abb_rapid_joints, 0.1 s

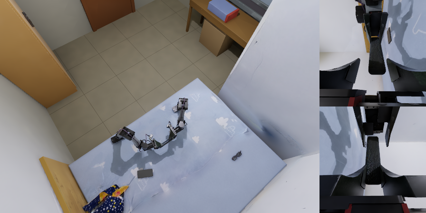R joints 34 114 44 69 -49 -91, 338 -43 164, 12 99 -1, 0 1 100, 37. L joints -33 111 41 70 53 90, 323 52 175, 7 -100 1, 1 -1 -100, 87. Camera 731 -286 2039, -38 21 -90, 48 88 0
T_ROB_R: MoveAbsJ [34.3,114.2,44.1,68.8,-49.2,-90.9], vmax, fine, tool0;
T_ROB_R: g_MoveTo 36.7;
T_ROB_L: MoveAbsJ [-33.2,110.5,41.2,70.1,52.5,90.2], vmax, fine, tool0;
T_ROB_L: g_MoveTo 87.0;

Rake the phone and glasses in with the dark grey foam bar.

T_ROB_R: g_MoveTo 0.0;
T_ROB_L: MoveAbsJ [-33.1,110.6,41.1,68.3,50.3,89.9], vmax, fine, tool0;
T_ROB_L: g_MoveTo 46.9;
